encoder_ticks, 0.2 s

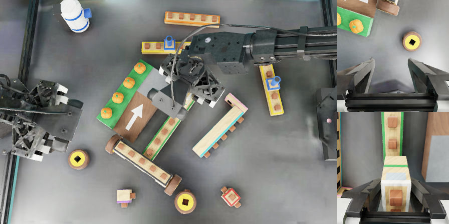R joints -12 20 9 7 57 -72, 65 -35 63, -9 8 -99, 55 84 2, 31. L joints -13 -28 48 0 58 1, -54 237 155, -5 -20 -98, -97 23 0, 50. Camera -167 -22 774, 25 5 -97, 3 -100 -4
1911,2280,2156,2132,2694,1228,31,1898,1731,2596,2043,2704,2054,50

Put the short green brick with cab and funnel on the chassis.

1912,2295,2159,2128,2697,1226,0,1898,1731,2596,2043,2704,2054,50
